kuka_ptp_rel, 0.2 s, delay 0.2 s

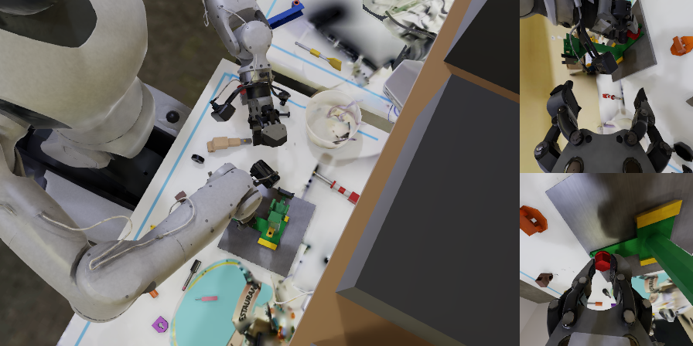R joints 1 -72 -31 -88 -7 4 57, 361 -59 40, 1 3 -100, 95 -32 0, 25. L joints 95 -47 -67 -115 138 -20 16, 352 100 149, 53 -74 -42, -49 13 -86, 100. Camera 508 -254 1199, -13 26 -96, 90 44 0

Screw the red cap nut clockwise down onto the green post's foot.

R: PTP_REL {A1 0.00, A2 -0.07, A3 0.05, A4 0.01, A5 -0.07, A6 0.00, A7 0.09}
R: GRIP(42.2)
L: GRIP(99.9)
